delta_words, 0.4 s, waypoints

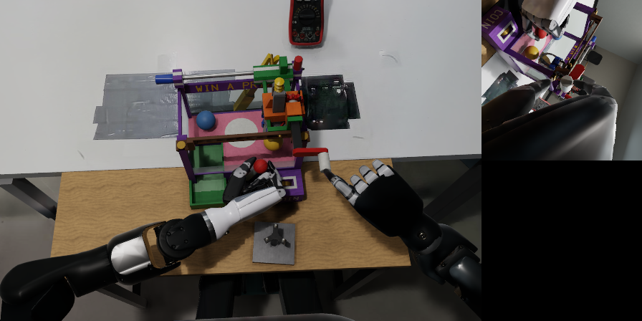R 124 658 259, -66 36 66, -50 -86 -3, 30, tips -6 86 169, -6 140 177, -16 97 119, -34 98 119, -51 98 109. L 21 772 334, 17 6 98, 97 16 -18, 21, tips -14 94 170, -14 142 176, 1 103 122, 22 107 121, 38 110 118. Camera 872, -3 92 40, 100 3 0

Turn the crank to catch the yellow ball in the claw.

R left 4 up 2 away 13 tipaway 0 open 6t500501500i500499500m500500500r500500500 L down 1 away 1 tipaway 0 close 21t500500500i500501500m500500500
